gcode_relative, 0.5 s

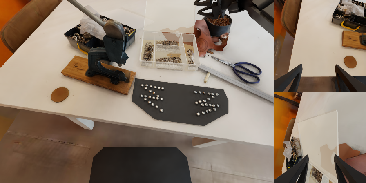R 777 -236 117, 55 68 -49, 15 -66 -74, 49. L 410 450 179, 73 -13 -67, -17 -99 1, 64. Base. Camera 218 23 383, 50 0 -87, 0 -100 0

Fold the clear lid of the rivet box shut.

T1 G91 G1 X4.9 Y-14.1 Z-5.2 A0.6 B-0.1 C-1.2 S54.3
